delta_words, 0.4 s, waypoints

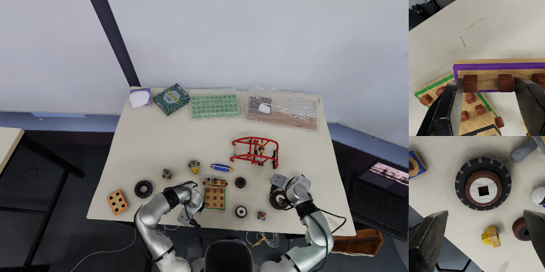R 340 919 208, -1 100 1, 60 0 80, 71. L -41 942 169, 0 100 2, -86 -1 51, 45. Camera 1021, 0 88 48, 100 0 0

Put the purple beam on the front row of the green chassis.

L right 89 down 3 away 10 tipnear 1 ccw 25 close 14
